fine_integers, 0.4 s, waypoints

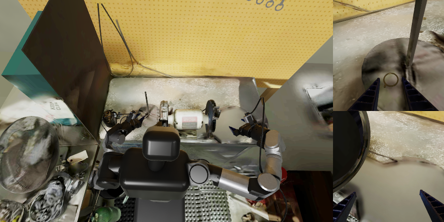R 337 -501 175, 66 42 -62, 53 -85 -1, 103. L 436 143 33, 78 -52 -34, -55 -83 0, 37. Camera -156 -41 1256, 46 0 -89, 3 -100 2
33655,-50124,17504,-25197,-7217,-12206,10340,43583,14297,3303,22365,-6784,15631,3672

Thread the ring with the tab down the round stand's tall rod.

33655,-50124,17504,-25197,-7217,-12206,10340,43468,14248,3106,22404,-6747,15529,1736
